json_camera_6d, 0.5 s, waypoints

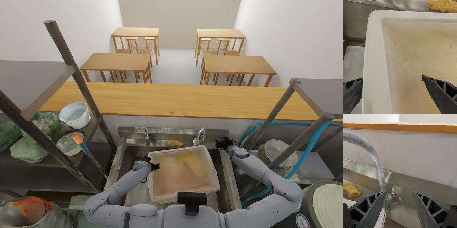R 364 193 1192, -33 -34 88, 93 -25 25, 39. L -148 425 1212, 14 24 96, 99 -10 -12, 83. Camera 1457, 0 -70 -71
{"right": {"position": [0.364, 0.193, 1.192], "rotation": [-0.133, -0.905, -0.404, 0.935, -0.250, 0.252], "gripper": 0.039}, "left": {"position": [-0.148, 0.425, 1.212], "rotation": [-0.073, -0.966, 0.247, 0.988, -0.104, -0.115], "gripper": 0.083}}

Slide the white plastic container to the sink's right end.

{"right": {"position": [0.364, 0.193, 1.192], "rotation": [-0.133, -0.905, -0.405, 0.935, -0.250, 0.253], "gripper": 0.040}, "left": {"position": [-0.094, 0.431, 1.200], "rotation": [-0.064, -0.963, 0.262, 0.971, -0.120, -0.204], "gripper": 0.083}}
